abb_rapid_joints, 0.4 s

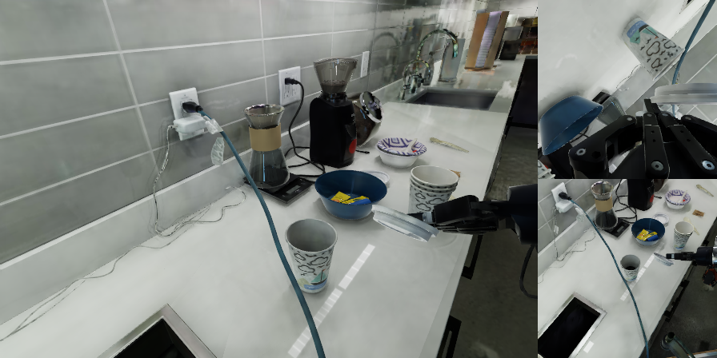R joints 64 -23 -53 -159 108 147 -105, 428 216 148, 44 80 -39, -45 58 67, 2. Camera 99 425 418, 88 4 -48, 1 -100 -7
MoveAbsJ [63.5,-23.2,-52.9,-159.1,107.5,146.8,-105.3], vmax, fine, tool0;
g_MoveTo 1.5;

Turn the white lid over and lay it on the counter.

MoveAbsJ [66.3,-26.3,-56.8,-159.3,106.7,147.7,-49.0], vmax, fine, tool0;
g_MoveTo 0.1;
